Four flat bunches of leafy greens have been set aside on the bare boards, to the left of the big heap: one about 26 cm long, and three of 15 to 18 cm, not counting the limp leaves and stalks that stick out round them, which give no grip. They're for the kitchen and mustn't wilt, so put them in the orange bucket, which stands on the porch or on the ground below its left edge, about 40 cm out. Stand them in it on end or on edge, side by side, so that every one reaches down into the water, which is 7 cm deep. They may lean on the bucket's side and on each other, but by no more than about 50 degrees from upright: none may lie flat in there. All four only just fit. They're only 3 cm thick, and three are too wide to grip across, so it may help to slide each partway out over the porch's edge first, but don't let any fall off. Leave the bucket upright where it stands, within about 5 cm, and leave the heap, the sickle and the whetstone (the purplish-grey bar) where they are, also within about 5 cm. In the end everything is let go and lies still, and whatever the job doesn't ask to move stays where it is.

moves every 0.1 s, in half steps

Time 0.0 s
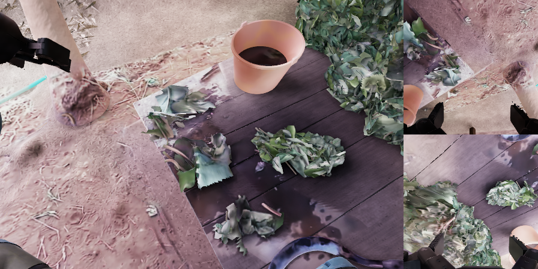C555 R600604334507589546401500515087 L419601365506588548401498515088

R486512512498504501477 L498522510504504504466
R470524526496508502477 L497544517512510510466
R442546549494516505478 L494582537523520520467
R426558563492522506492 L493604548531526527483
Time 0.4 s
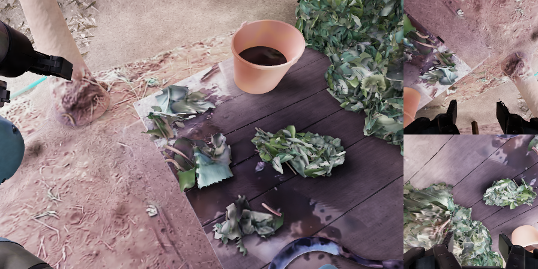C555 R593610339508590543402498521064 L418611370503583555403489522055

R408574577493526508500 L492618555537532533500
R405576583493526508500 L493612553538532537500
R399580585491528509500 L494602550539534539500
R399580585488528508500 L494598550539534539500
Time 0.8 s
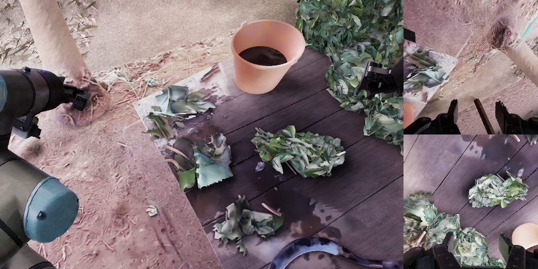C555 R576624354510593536408495538064 L417631379499567574415461535054

R399578585490528507500 L494588546535532534500
R401576585491528509500 L493580539533530531500
R399576585491528509500 L494568534529526528500
R399578585491528509500 L495566531529524528500
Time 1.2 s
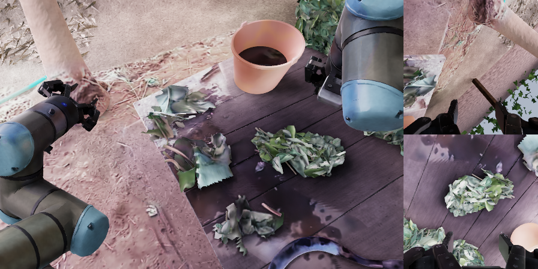C555 R557638369511595528416493554064 L416645387503550586432438539054

R399578585492528506500 L496562529527522527500
R399578585493528508500 L495562525526522525500
R399576585491528509500 L494558523523522524500
R399578585491528509500 L495556521525522523500
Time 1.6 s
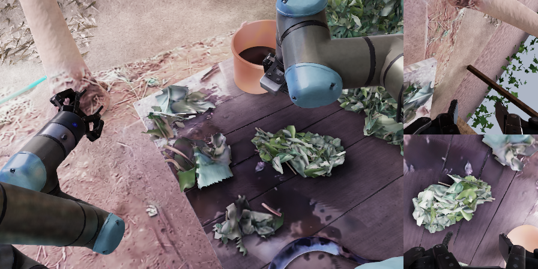C555 R539653385510597521428493569064 L415656391509536593449422535054

R399578585490528507500 L495568525529524528500
R399580584490528507500 L495582531533528531500
R399578584489528510500 L495594529532528533500
R399580584489528510500 L494594523531528531500
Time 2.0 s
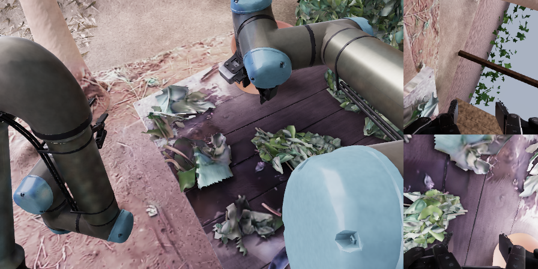C555 R521667400508599513442494581064 L414670397520520596470408525054

R399580584489528510500 L496608520533528531500
R399580584490528507500 L495620522536530531500
R398580582491528509500 L496628515532526529500
R399580584491528509500 L495626509529524526500
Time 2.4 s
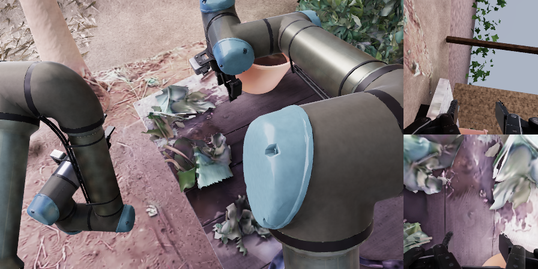C555 R502682416504600506457496590064 L414691400535505594491401508054

R404574577491526509500 L497600504519516520500
R413568572490524507500 L498574505514512515500
R434552551494518505500 L501534502506506508500
R452538539495514503500 L498516501
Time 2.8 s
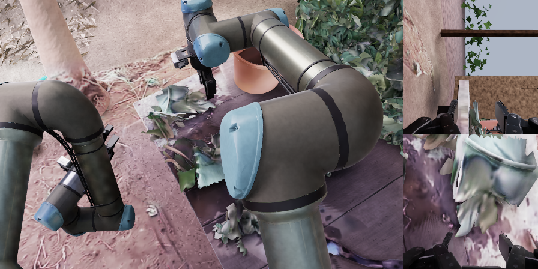C555 R488693428501600501471500596064 L414703401541500591500400500054

R477518516498506501500
R490508507
hold
hold
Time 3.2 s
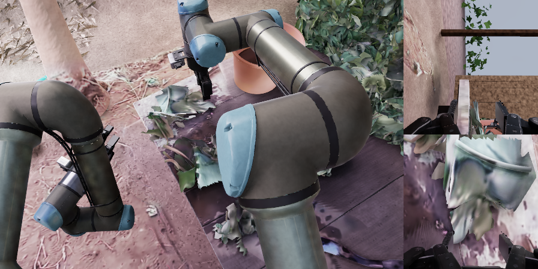C555 R486695429501600500472500596064 L413704400542500591500400500054

R498496501
R498496501
hold
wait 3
R501518502
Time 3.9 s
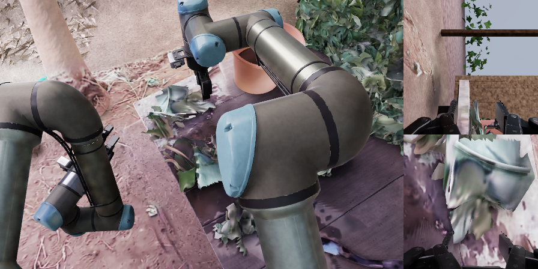C555 R486695429500600500472500596064 L413704401542500591500400500054

R501536502
R501556502
R501564502
R490552498
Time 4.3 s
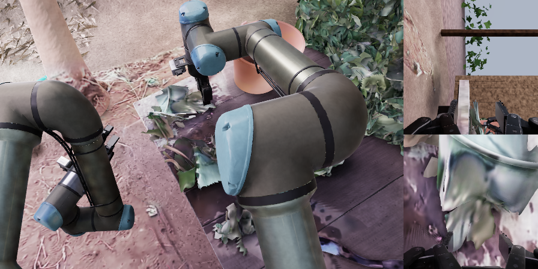C555 R486703430500600500472500596064 L413704401542500591500400500054

R479538493
R463520489
R458512487
R452504488498498501500
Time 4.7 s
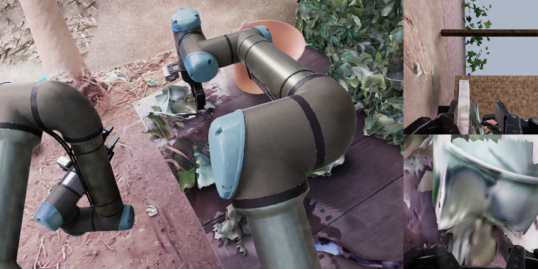C555 R479706428500600500472500596064 L413704401542500591500400500054

R449504487498494501500
R454504492498492501500
R461506493499492498500
R478506495
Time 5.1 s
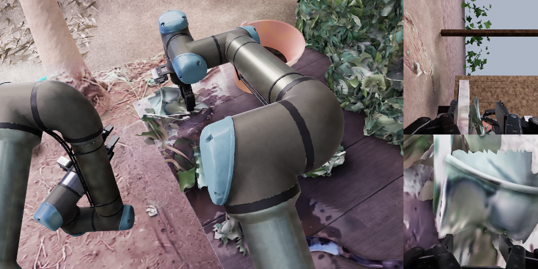C555 R471706427500600500468500595064 L413704401542500591500400500054

R491506495
R501506497
R501504497
R501504497
R501504497
R502504499
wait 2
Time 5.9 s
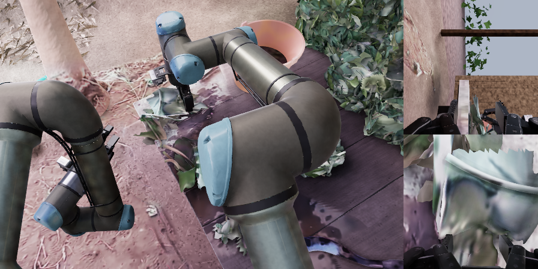C555 R471706426500600500468500595065 L413704401542500591500400500054

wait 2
R484500495
R465500488
R450500485500498500500 L500498500
R450502485
R460502486
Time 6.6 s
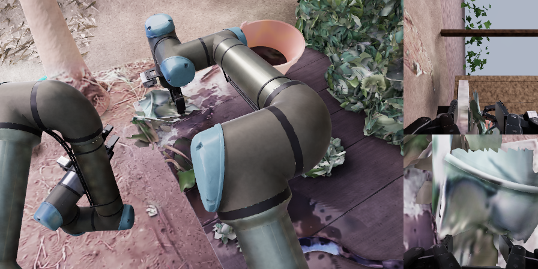C555 R463706424501600500467500594065 L413703401542500591500400500054

R464502486
R479500490 L518502505
R489500496 L536502509500504500500
R508482503 L559502515500506500500
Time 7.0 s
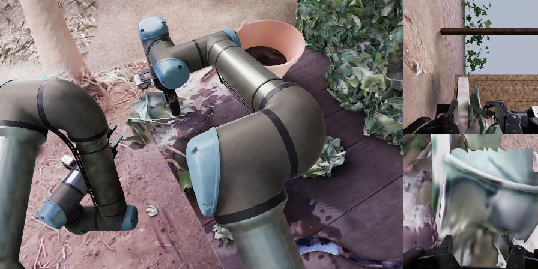C555 R460707423501600500467501594065 L417703402543500591500400500054

R520462508 L565502519500508500500
R529424510 L569502522500508500500
R531398514 L563500520500508500500
R556402510 L554498515500508500500
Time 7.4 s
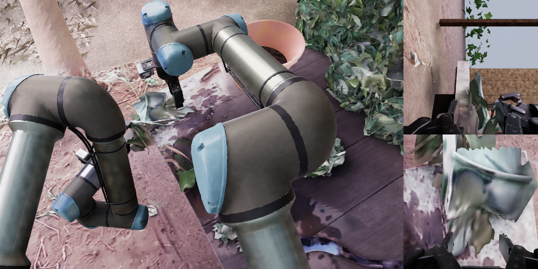C555 R465695424501600499467501594065 L429704405547501588501400500054

R580420509 L546498513500506500500
R581450507 L527500509
R562466507 L512500505
R531484505
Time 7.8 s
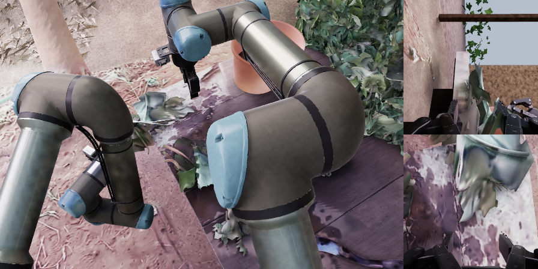C555 R478687424501600499467501594065 L433704406549501587501400500054

R513488505
R500492504
R499492503
R499494503
R499494503
R499496503
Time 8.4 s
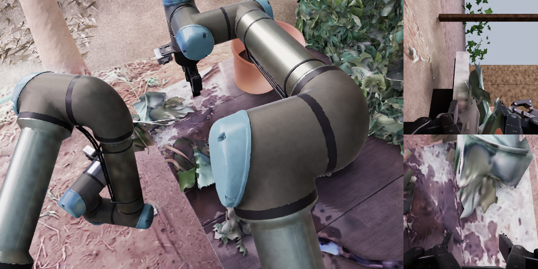C555 R479686425501600499467501594065 L433704407549501587501400500054

hold
hold
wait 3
R508496480501508502505 L500500500500500500460
R515492459501516502505 L500498500500500500460
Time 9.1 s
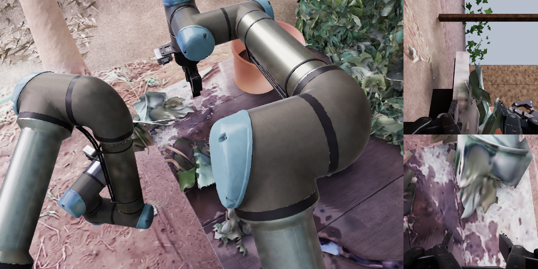C555 R479685423500600500469500595067 L433704407549500587501400500045

R533486421500534500505 L500498500500500500460
R541484402500546500500 L500500500500500500464
R551480377500556500500 L499500498500500500478
R552478370500558500500 L499500498500500500488
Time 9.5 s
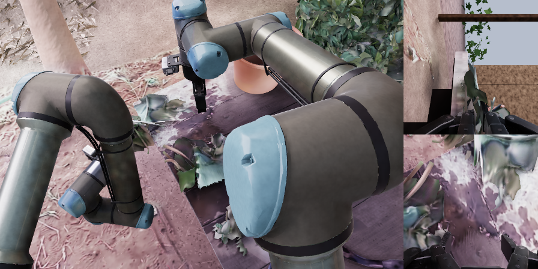C555 R486682404500600500497500600070 L433703407549500587500400500011

R555476363500562500500 L502478499500500500490
R555476363500562500500 L502456499500500500490
R555482363500564500500 L508410503500500500490
R555488363500564500500 L512384505
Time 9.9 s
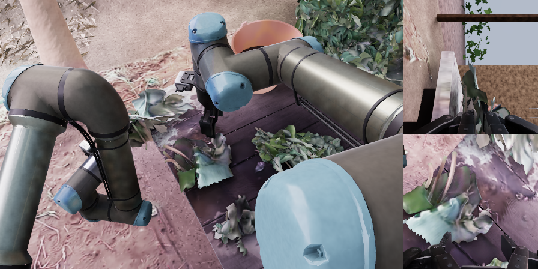C555 R496678379500600500536500593070 L434693407549501587501400500011

R555502363500566500500 L521356507
R555510363500566500500 L525352510498500501490
R553524364500568500500 L535350512491500504490
R552532367500568500500 L538354514486500507490
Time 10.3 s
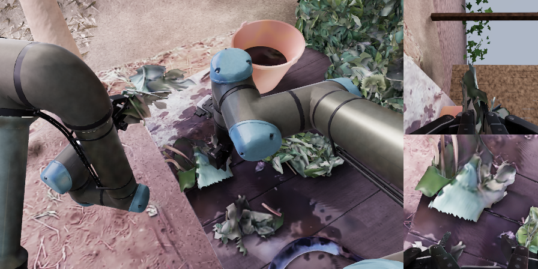C555 R506681354500600500572500570070 L439667409549505587502400504011

R552544370500568500500 L549362514481500512490
R550550371500568500500 L554368514480500514490
R544554382500562500500 L560384517477500516490
R539552394500556500500 L561396519475498517490
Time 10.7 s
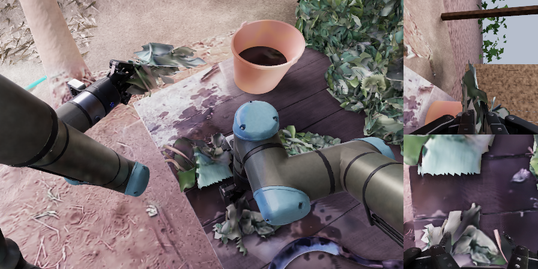C555 R515690331500600500594500535070 L448644412547521586511402518011

R530542425500542500500 L571410523470498520490
R522530445500532500500 L579412524466498521490
R511514477500514500500 L587420526462500523490
R504506489 L591428526462498523490
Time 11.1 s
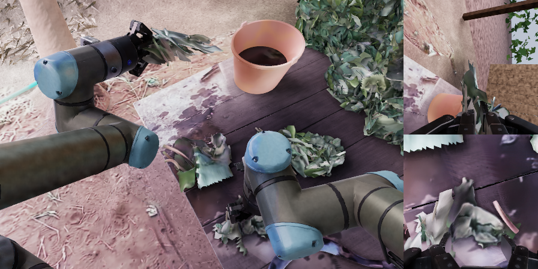C555 R518694322500600500598500518070 L463630416541546578524411540011

L604442529457498526490
L614448533453498528490
L628464537449498532490
L637478542447498533490
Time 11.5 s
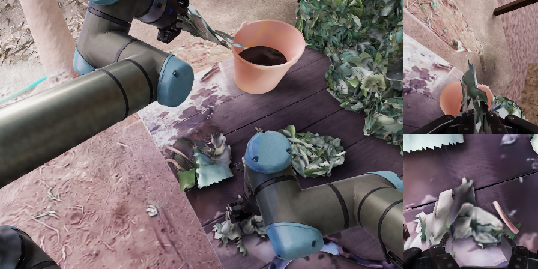C555 R518695322500600500598500518070 L484621423529574560538433564011

L644500543449498532490
L645512544452498530490
L634530541461498526490
L623536537468498520490
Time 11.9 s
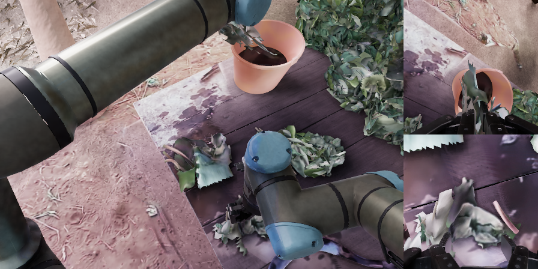C555 R518695322500600500598500518070 L509624431513592537546462580011

L588536525478500513490
L567528518483500511490
L530516507491500504490
L517506503
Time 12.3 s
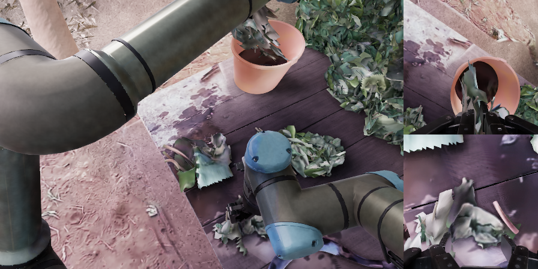C555 R518695322500600500598500518070 L519628434508596527548473583011

hold
hold
hold
L506518504505498506490
L512538507511494513490
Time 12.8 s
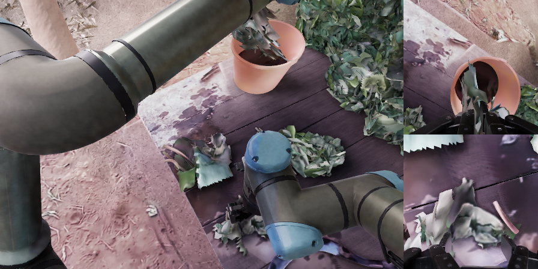C555 R518695322500600500598500518070 L520630434506596529548472583011

L522570509516490523490
L528586511519488529490
L529598513516490528490
L525598514512492521490
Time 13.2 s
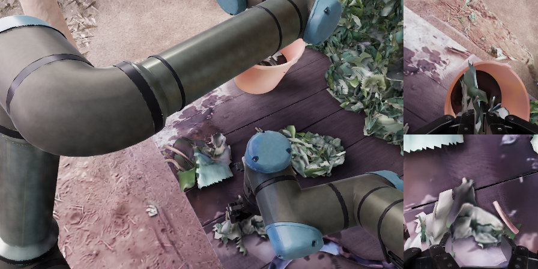C555 R518695322500600500598500518070 L524644436489591539547471583011

L520600517508496512490
L517600516504498504490
L512586514
L507570510
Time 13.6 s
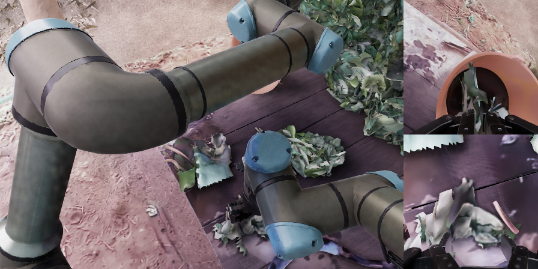C555 R518695322500600500598500518070 L527660439485590541546469583011

L502554508
L502544508
L503536505
L503532505
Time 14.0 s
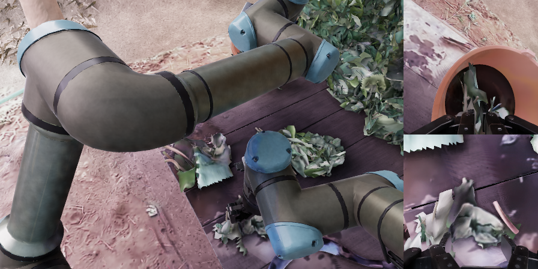C555 R518695322500600500598500518070 L528667441485590541546470583011

L501522502
L501512502
L499504498
hold
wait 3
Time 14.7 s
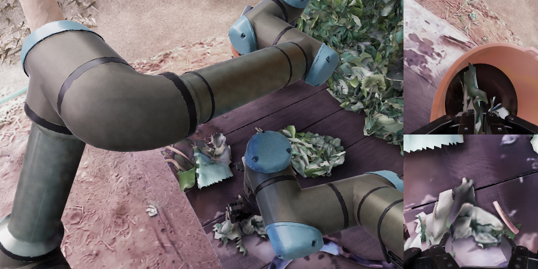C555 R518695322500600500598500518070 L528669441485590541546470583011

L504500507498502501529
L508496516498502501529
L508496516500500500529
L504498509500498500518
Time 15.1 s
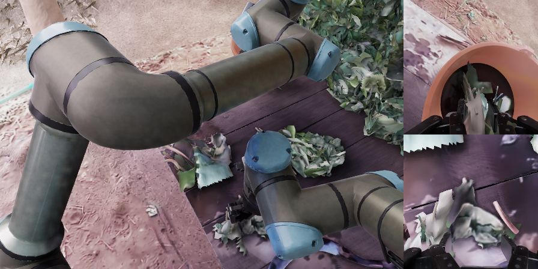C555 R518695322500600500598500518070 L529669443485590541547470583037

L498478496501498502506
L496454491
R500498500 L479418479
L466396472501502497500
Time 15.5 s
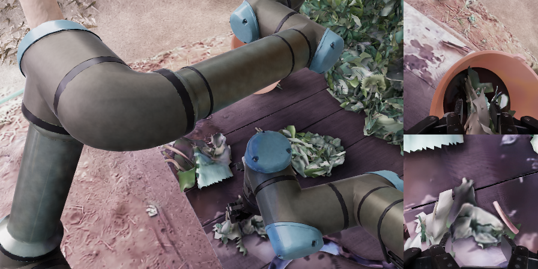C555 R518694322500600500598500518070 L527660441484590541547471583040

L425398457510502493500
L395414449516504488500
L366446446524504481500
L361466448529506477500
